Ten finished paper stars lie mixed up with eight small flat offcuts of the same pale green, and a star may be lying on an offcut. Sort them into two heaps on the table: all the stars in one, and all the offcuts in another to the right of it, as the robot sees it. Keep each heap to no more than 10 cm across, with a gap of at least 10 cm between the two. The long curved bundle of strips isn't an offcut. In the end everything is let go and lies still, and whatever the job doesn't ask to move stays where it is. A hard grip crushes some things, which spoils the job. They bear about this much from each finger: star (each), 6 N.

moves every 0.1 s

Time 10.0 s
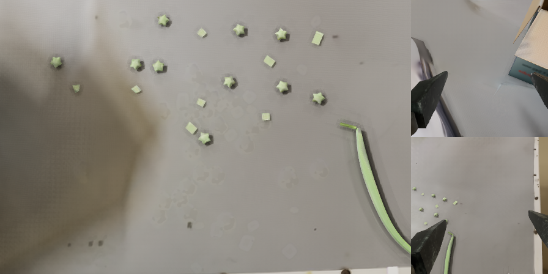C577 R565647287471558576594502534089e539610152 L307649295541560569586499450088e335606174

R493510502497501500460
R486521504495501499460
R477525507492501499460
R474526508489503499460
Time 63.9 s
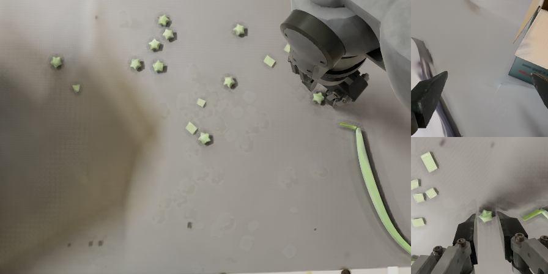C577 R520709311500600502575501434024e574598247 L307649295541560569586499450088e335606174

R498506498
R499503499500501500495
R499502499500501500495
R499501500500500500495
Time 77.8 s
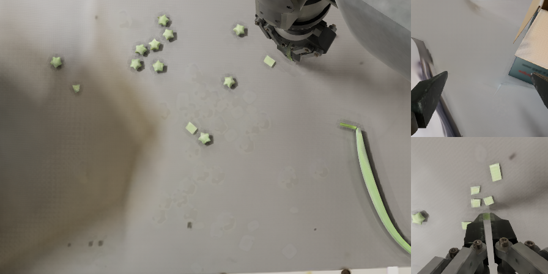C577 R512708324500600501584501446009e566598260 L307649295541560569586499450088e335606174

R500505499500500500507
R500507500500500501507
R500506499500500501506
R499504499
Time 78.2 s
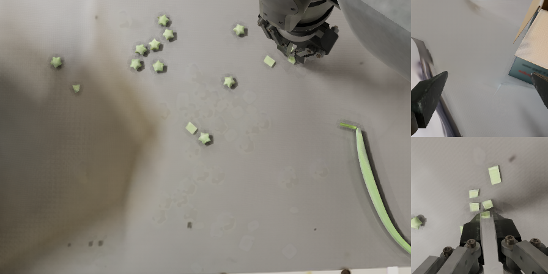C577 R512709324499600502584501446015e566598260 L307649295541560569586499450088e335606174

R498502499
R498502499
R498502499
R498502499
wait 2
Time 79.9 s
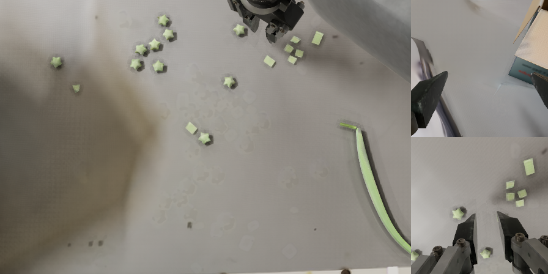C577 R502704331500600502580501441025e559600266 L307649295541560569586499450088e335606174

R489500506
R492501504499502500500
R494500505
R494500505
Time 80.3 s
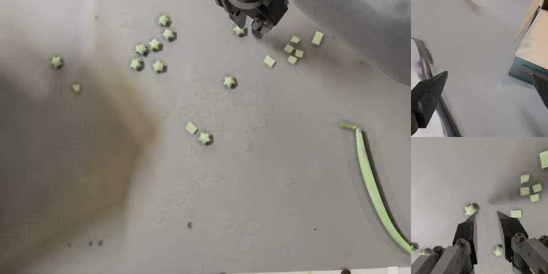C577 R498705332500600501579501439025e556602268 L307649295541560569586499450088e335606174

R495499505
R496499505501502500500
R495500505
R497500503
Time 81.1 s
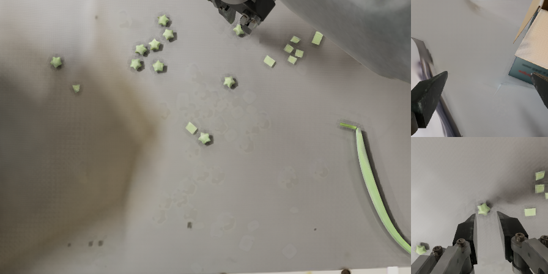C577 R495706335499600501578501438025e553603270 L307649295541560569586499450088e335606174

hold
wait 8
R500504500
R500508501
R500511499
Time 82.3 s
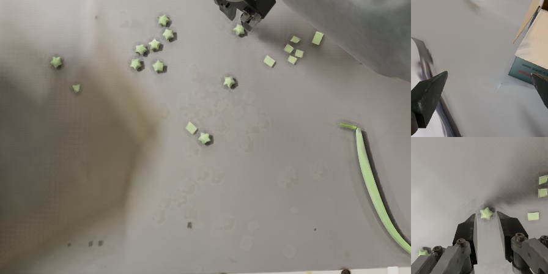C577 R495706336500600502578502438025e552604270 L307649295541560569586499450088e335606174

R499512497
R499509497
R499507497
R499504498499500500495
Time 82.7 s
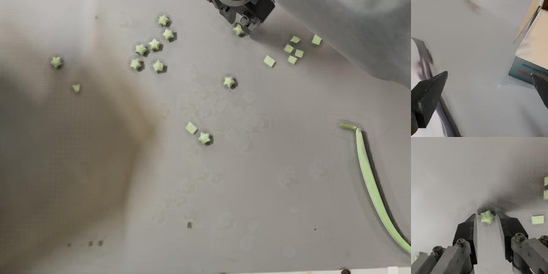C577 R495709336500600502578502437024e551605270 L307649295541560569586499450088e335606174

R500503497499500500495
R500502498499500500495
R500502498499500500495
R499501498499500500495
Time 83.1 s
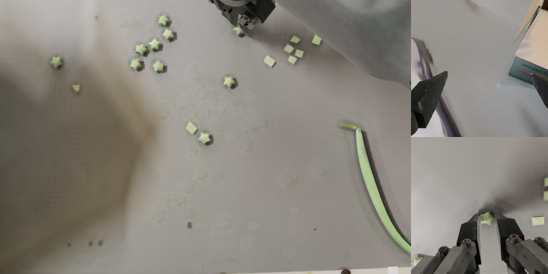C577 R495710336500600502578501437018e551605270 L307649295541560569586499450088e335606174

R499501497499499500495
R499501498
hold
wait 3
R500497499
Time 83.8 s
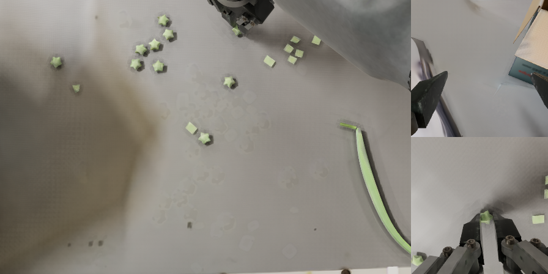C577 R495710335500600501578501438015e551605270 L307649295541560569586499450088e335606174

R500493499
R500486501
R502481503
R501485505
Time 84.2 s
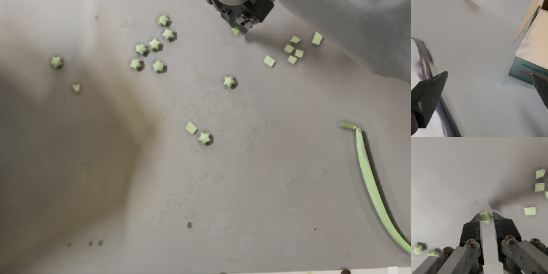C577 R495706334500600500579500438015e552604270 L307649295541560569586499450088e335606174

R500493504
R501497502
R501498502
R501498503
R501498502
R501499502
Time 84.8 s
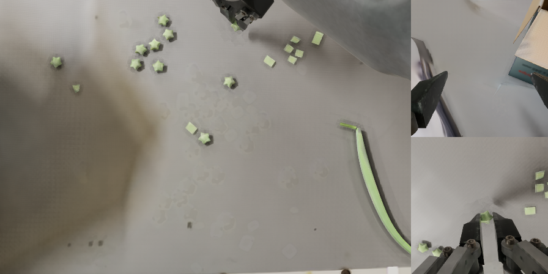C577 R495705335500600501579501438015e552603270 L307649295541560569586499450088e335606174

hold
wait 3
R490499497500499500500
R480498495500497500500
R469498492500494500500
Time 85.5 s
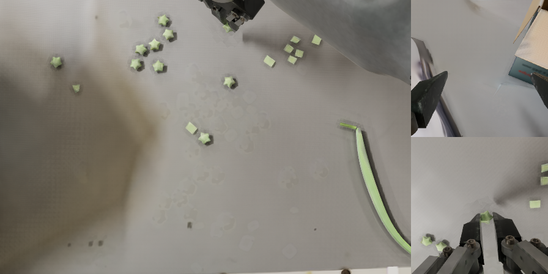C577 R491704334500600501580501440015e551604271 L307649295541560569586499450088e335606174

R465499490500493500500
R467501490500493501500
R472502492500494500500
R484502495500497500500
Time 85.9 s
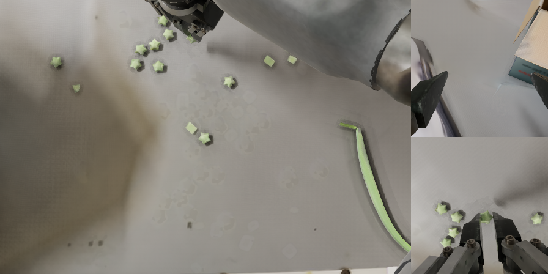C577 R479704331499600501584501446015e546605274 L307649295541560569586499450088e335606174

R486503495500497500500
R486505495500497500500
R488504495
R490505496500498500500
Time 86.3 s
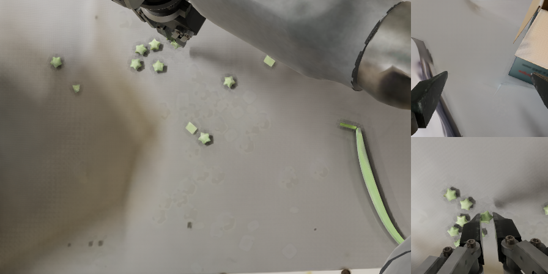C577 R475705330499600501586501449015e543606275 L307649295541560569586499450088e335606174

R491506496e495498505
R491506495e495497506
R496505499500498499500
R498506500
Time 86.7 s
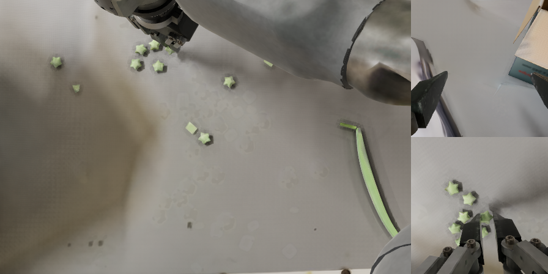C577 R472707329500600501587501450015e542606276 L307649295541560569586499450088e335606174

R497507499
R498505499
R498505498500500500504
R499507498
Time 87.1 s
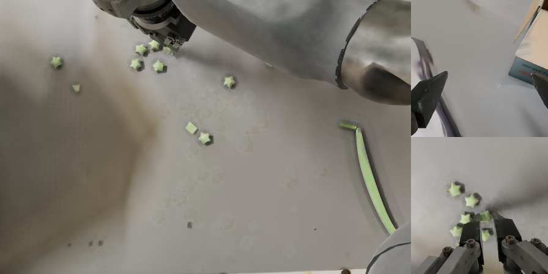C577 R472708329500600502587501450016e541606276 L307649295541560569586499450088e335606174

R499507497
R499505497
R499503498
R499502498
R499502498
R499501499
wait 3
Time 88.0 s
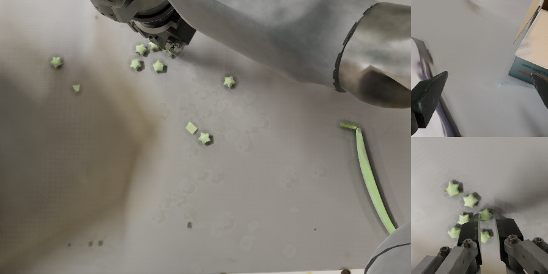C577 R472709329500600502587501450018e541607276 L307649295541560569586499450088e335606174

R500494499500498500500
R500488499500496500500
R502487495500488500500
R505488491500482500500
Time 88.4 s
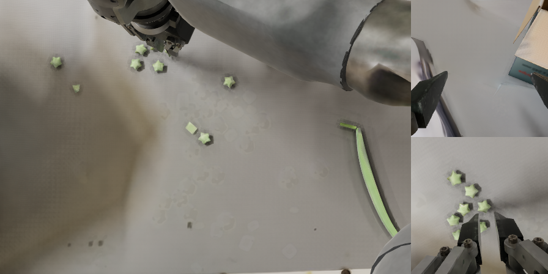C577 R471706326499600501592501462018e543605276 L307649295541560569586499450088e335606174

R506492488500481500500
R505494488500481500500
R505495487500481500500
R505495486501481500500
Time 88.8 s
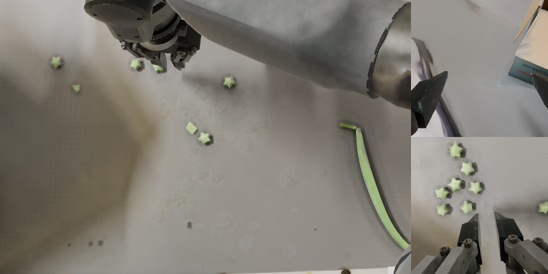C577 R473704320499600500599501489018e547601276 L307649295541560569586499450088e335606174

R505496486501480500500e511482503
R505497485500480500500e509480505
R508497487500480499500
R507498487500481499500
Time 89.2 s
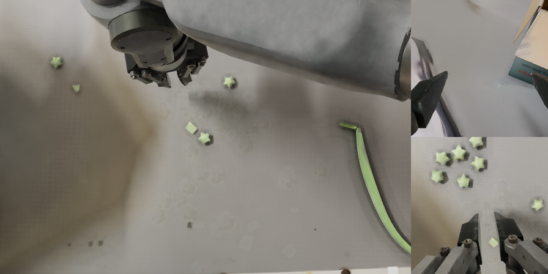C577 R474704314499600500598501519018e551595277 L307649295541560569586499450088e335606174

R505499486500481500500
R505499485500481500500e506479506
R506499485500481500500e501464516
R508499488501481499500
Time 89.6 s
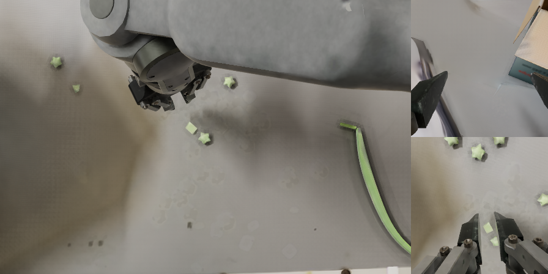C577 R475704308497600500589503545018e552588280 L307649295541560569586499450088e335606174

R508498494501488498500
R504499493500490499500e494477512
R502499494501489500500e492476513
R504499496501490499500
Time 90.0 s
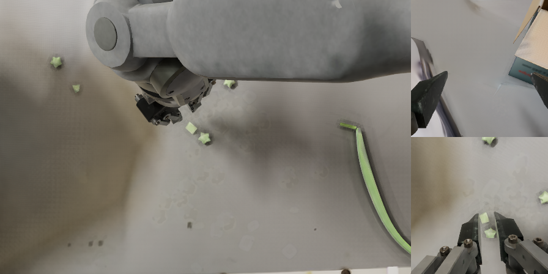C577 R477705304498600500581502559018e550579284 L307649295541560569586499450088e335606174

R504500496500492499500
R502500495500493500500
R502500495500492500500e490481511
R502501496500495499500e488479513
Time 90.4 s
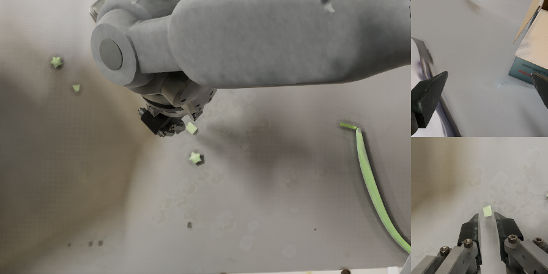C577 R477705302498600499574502567018e548575286 L307649295541560569586499450088e335606174

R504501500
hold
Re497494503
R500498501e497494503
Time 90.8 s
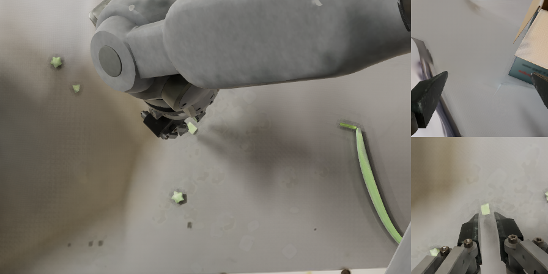C577 R478706301499600499574501567018e546572288 L307649295541560569586499450088e335606174

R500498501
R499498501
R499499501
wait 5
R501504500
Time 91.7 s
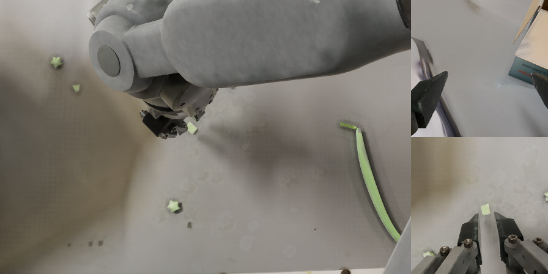C577 R478706301499600500574501568018e545571289 L307649295541560569586499450088e335606174

R502508499
R502510498e489493508
R501511497e484489511
R503508501
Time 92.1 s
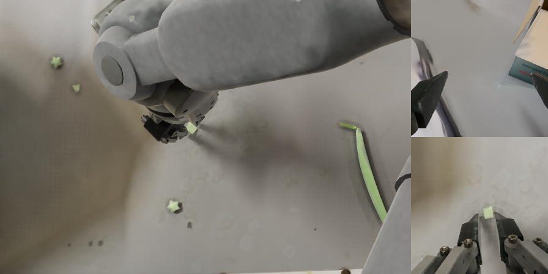C577 R477709301499600500574501567018e541569291 L307649295541560569586499450088e335606174

R503506501
R501505500e486489508
R500505499e482487510
R503503501500499500490
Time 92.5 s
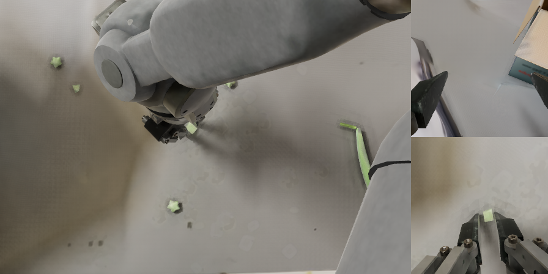C577 R477710301499600500574501568017e537567293 L307649295541560569586499450088e335606174

R503503500500500500490
R502502499500500500493
R501502498
R501502498
R501501498
R501497498
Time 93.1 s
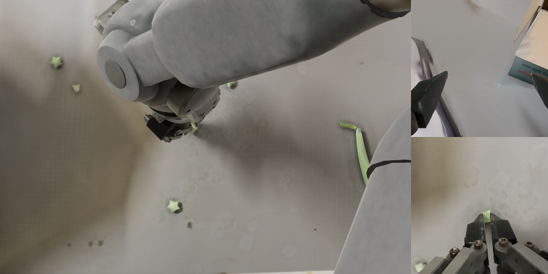C577 R478711301498600500573501568009e536565294 L307649295541560569586499450088e335606174

R501493498
R501485500e494479504
R501480501e492473504
R501486503
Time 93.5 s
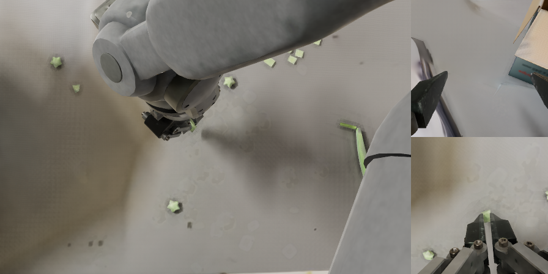C577 R478706301498600500574502567009e535560294 L307649295541560569586499450088e335606174

R500496501
hold
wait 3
R509498504500507500500
R517495509500513500500
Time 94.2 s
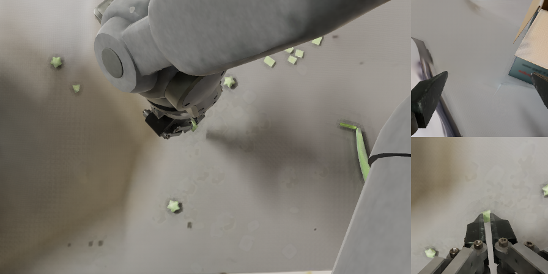C577 R480704301498600499578502563009e536558294 L307649295541560569586499450088e335606174

R525494516501517500500
R528495519501520500500e515490492
R529496520501520499500e514491492
R531497520501519499500
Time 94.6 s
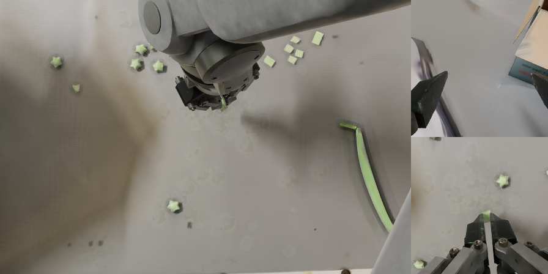C577 R490703308498600500592502540009e543556291 L307649295541560569586499450088e335606174

R530498519501520500500
R530499520501521500500
R529500520500520499500
R530501519500520499500
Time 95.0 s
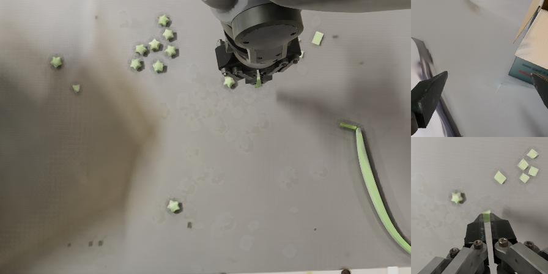C577 R501703315498600500599502511009e550556287 L307649295541560569586499450088e335606174

R528503518501519500500
R528505516501519500500
R518504509500511499500e515513489
R515504508500509499500e514516489
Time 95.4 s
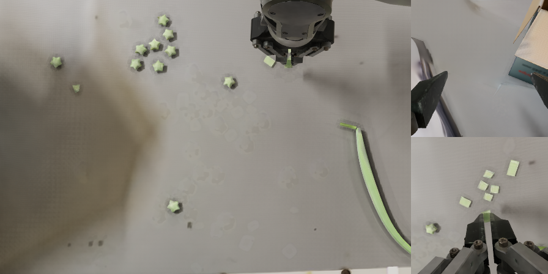C577 R510704321500600501600500491009e555559283 L307649295541560569586499450088e335606174

R512505508500511501500
R512504506500508500500
R511504505500507500500
R510505505500508500500e511516490
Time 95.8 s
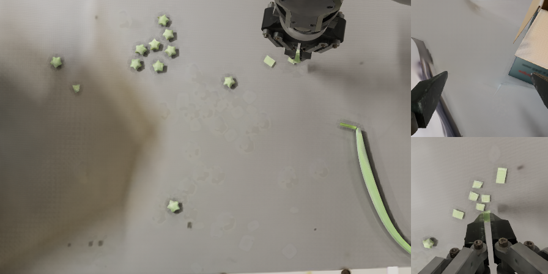C577 R514705324499600501598501478009e557563281 L307649295541560569586499450088e335606174

R510505505500506499500e512518488
R505505502500504501500
R504505502500503501500
R507505502500503500500
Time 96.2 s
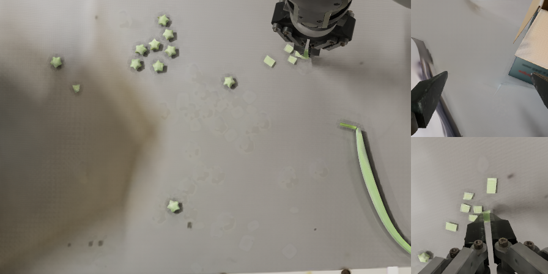C577 R516707325499600501596502473009e560567279 L307649295541560569586499450088e335606174

R504503501e506511493
R503503501e506513492
R503505501
R504505501
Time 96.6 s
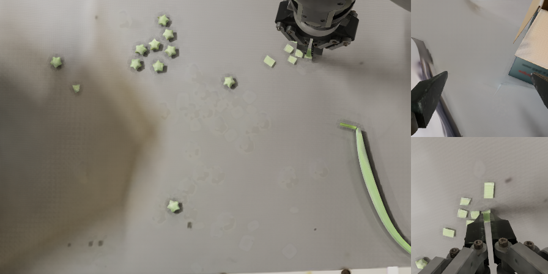C577 R517709326499600501596502471008e562571277 L307649295541560569586499450088e335606174

R504504501500501500508
R502503500500500500508e503510495
R501502500500500500506e503509495
hold
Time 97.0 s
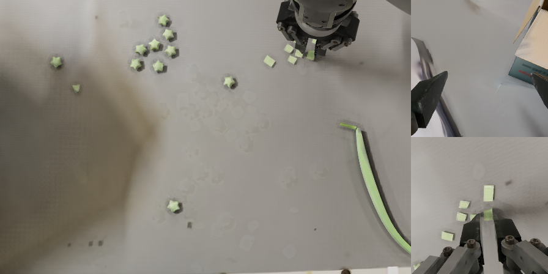C577 R517710326498600502596502471015e562573276 L307649295541560569586499450088e335606174

R502500499
R502500499
R502500500
hold
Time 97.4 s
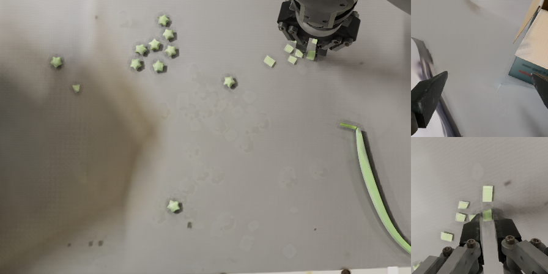C577 R518710326499600502596502471015e563573275 L307649295541560569586499450088e335606174

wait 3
R500496499
R500492499
R488487497500499500510
R478484496500499500510
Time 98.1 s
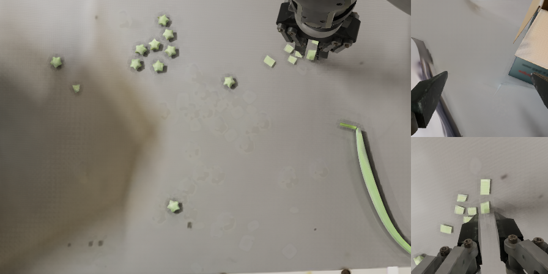C577 R518708325500600501596501471018e563572275 L307649295541560569586499450088e335606174

R467487494500498501507e500508498
R463491493e498515499
R463496491500499501500
R469499491500498501500
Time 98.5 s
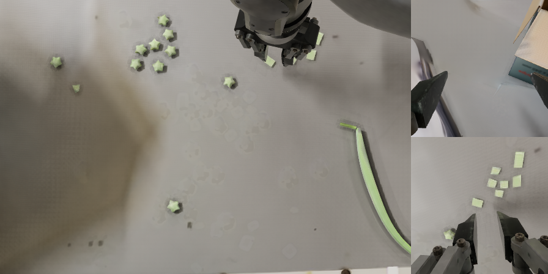C577 R506704322500600501596500472024e562575275 L307649295541560569586499450088e335606174

R480499495e498512499
R486500495e499514496
R484501495
R487501496
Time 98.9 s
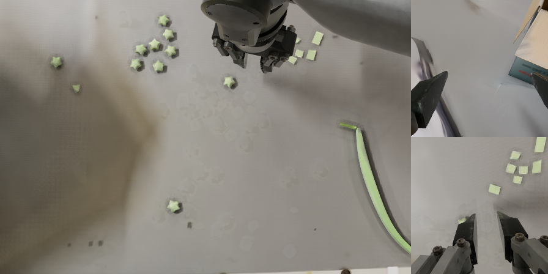C577 R499704319499600501596501474024e561579275 L307649295541560569586499450088e335606174

R487501497
R488502497e498513498
R489501497e499515496
R489502496500499501500
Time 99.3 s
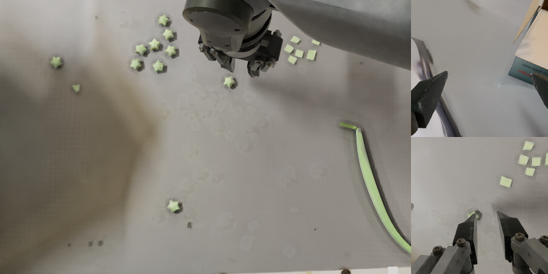C577 R495704318499600501596501474024e560583275 L307649295541560569586499450088e335606174

R491502497
R492502498
R494500499
R495501499e499511496
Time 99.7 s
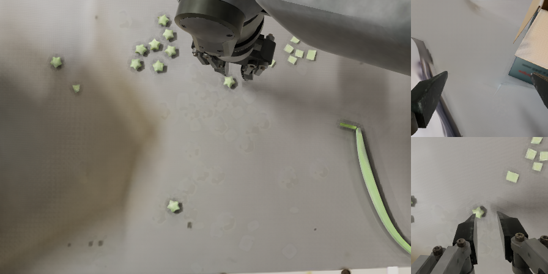C577 R493705318499600501597501475024e559584275 L307649295541560569586499450088e335606174

R494502499e499513496
R493503497
R496502499
R498500500
